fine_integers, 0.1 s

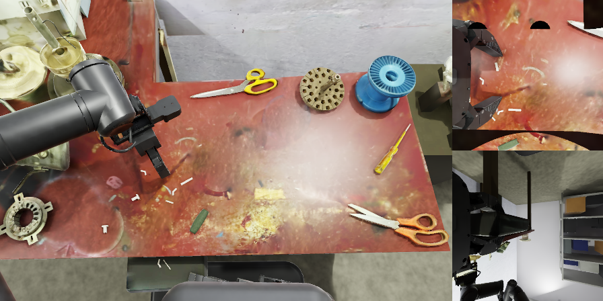R 106 100 -72, 24 97 0, 1 0 100, 56. L 418 200 -1, -11 -6 -99, -86 -49 12, 102. Camera 150 8 844, 33 0 -94, 0 -100 0
10585,9961,-7233,2559,21008,20944,5649,41809,20001,-115,26275,-15263,-958,10250

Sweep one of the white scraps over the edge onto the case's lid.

10585,9960,-7237,2551,21034,20917,4012,41310,19761,-668,26298,-15284,-949,10152
